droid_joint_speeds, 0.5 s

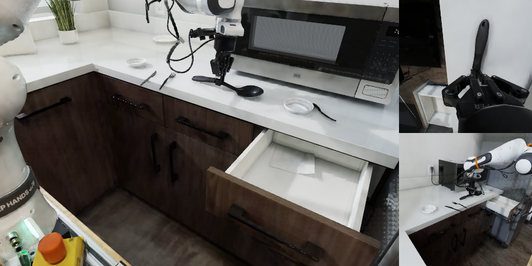R joints 17 50 -27 -69 20 107 76, 722 -3 27, -13 0 -99, 99 7 -13, 17. Camera -54 -506 398, 67 51 -55, 62 -79 1

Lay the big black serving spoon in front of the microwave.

[0.04, -0.02, -0.03, -0.01, -0.07, -0.08, 0.00, 0.63]
